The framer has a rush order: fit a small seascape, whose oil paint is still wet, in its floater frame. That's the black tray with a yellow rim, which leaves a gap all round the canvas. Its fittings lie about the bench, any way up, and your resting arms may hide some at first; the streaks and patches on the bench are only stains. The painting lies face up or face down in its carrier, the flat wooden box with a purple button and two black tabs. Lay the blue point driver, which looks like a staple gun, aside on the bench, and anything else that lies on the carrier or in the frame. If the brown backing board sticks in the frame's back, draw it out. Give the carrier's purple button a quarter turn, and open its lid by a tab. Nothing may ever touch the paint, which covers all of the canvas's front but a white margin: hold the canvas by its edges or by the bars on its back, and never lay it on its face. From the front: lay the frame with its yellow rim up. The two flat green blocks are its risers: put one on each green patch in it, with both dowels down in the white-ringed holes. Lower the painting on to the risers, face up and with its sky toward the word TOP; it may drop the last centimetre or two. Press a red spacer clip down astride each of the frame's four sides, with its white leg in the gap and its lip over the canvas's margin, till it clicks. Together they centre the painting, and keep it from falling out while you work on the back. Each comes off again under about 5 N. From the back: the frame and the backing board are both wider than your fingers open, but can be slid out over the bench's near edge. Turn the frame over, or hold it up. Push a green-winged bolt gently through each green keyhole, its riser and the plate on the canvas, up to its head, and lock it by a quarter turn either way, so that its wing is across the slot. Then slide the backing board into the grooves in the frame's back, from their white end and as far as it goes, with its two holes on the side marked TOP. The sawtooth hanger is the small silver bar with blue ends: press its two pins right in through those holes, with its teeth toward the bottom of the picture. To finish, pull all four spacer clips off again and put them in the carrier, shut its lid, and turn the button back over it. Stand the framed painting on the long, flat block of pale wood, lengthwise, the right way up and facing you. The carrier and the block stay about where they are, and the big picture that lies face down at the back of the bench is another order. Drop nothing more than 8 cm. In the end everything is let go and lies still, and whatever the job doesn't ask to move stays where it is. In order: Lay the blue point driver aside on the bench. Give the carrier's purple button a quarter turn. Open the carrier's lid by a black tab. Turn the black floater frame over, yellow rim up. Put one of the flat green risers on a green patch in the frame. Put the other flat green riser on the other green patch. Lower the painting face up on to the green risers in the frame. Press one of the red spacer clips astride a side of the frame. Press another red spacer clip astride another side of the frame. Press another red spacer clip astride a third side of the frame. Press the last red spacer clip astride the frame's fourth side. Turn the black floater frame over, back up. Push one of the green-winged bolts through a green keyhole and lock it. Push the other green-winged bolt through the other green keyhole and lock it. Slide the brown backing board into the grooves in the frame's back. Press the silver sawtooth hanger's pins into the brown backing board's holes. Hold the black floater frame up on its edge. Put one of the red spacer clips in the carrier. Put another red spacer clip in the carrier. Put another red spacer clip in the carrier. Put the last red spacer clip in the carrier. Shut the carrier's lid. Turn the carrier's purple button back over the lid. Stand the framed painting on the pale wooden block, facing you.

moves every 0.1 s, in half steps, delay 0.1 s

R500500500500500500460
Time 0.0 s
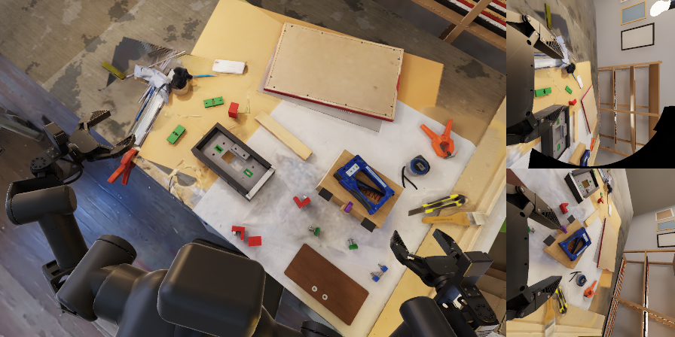C574 R608692267496558581600501504108e571702173 L407690346564525572574502433108e383710227

R500500500500500500460
R500500500500500500460
R500500500500500500460
R500500500500500500461
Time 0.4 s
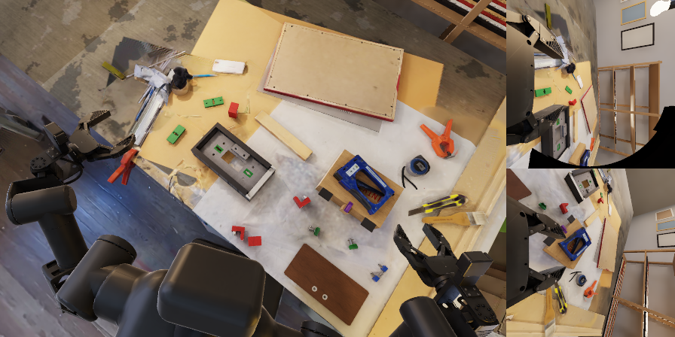C574 R608692267496558581600501504062e571702173 L407690346564525572574502433108e383710227

R500500500500500500472
R500500500500500500485
R500500500500500500495
hold
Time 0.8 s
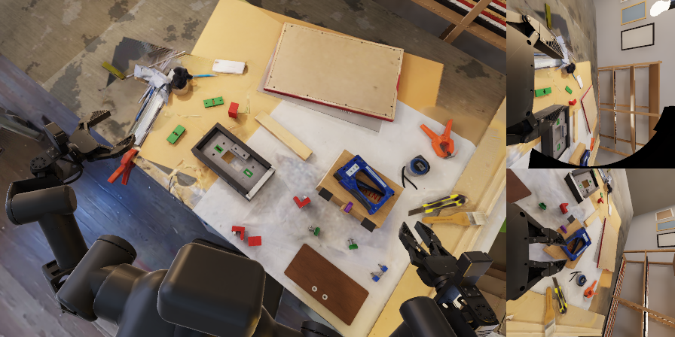C574 R608692267496558581600501504034e571702173 L407690346564525572574502433108e383710227

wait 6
R502502498498500500500e502496496
R508510496492496498500e513486489
R518518493486492493500e523470477
R529526492481490489500e534454468
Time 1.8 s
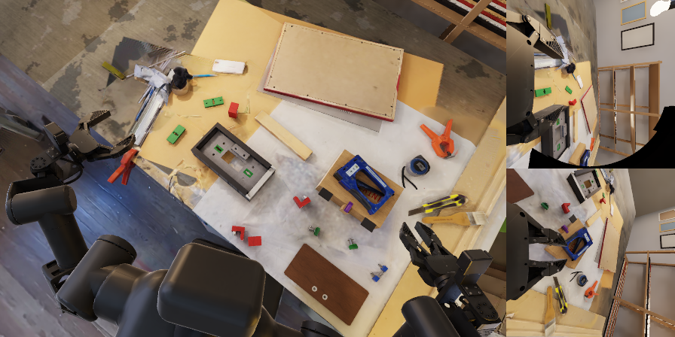C574 R610693267495562578600499508034e574698171 L407690346564525572574502433108e383710227

R535530488475486488500e544436465
R537530490471482488500e554420465
R540528494469482486500e558406471
R536526502471478486500e557394481
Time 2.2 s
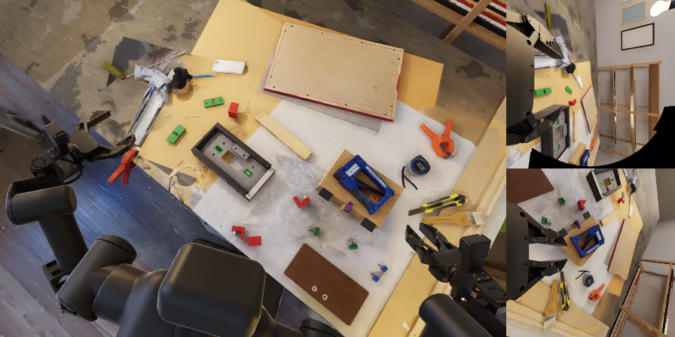C574 R617699266492576564598493521034e584683165 L407690346564525572574502433108e383710227

R529522512473476488500e556388495
R523520523475476490500e555384515
R512516541478476493500e552384535
R501516556482476497500e545388553
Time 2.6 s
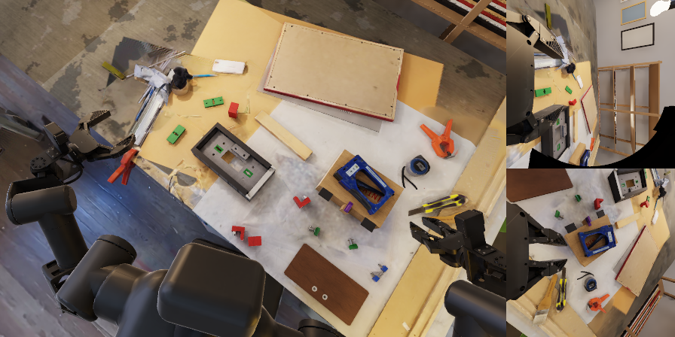C574 R620702272487586549591492540034e595661168 L407690346564525572574502433108e383710227

R486516569486478499500e538398568
R473518579490480501500e529412580
R461518586494480504500e521428587
R453522589496482506500e513444591
